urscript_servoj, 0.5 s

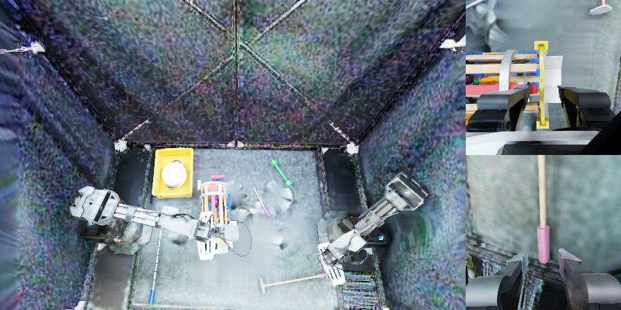R joints 40 -28 62 19 53 -161, -155 -367 57, -24 -12 -96, 95 18 -26, 32. L joints -12 0 -1 5 78 -17, -66 73 236, 2 -23 -97, -100 -6 -1, 35. Camera -225 -6 1236, 45 2 -89, 2 -100 -1
servoj([0.6984, -0.4935, 1.0890, 0.3259, 0.9205, -2.8155]) # right
rq_move(128) # right
servoj([-0.2148, -0.0045, -0.0233, 0.0808, 1.3605, -0.2918]) # left
rq_move(116) # left

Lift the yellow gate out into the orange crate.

rq_move(129) # right
servoj([-0.1962, -0.0355, -0.0411, 0.0807, 1.3613, -0.2958]) # left
rq_move(113) # left
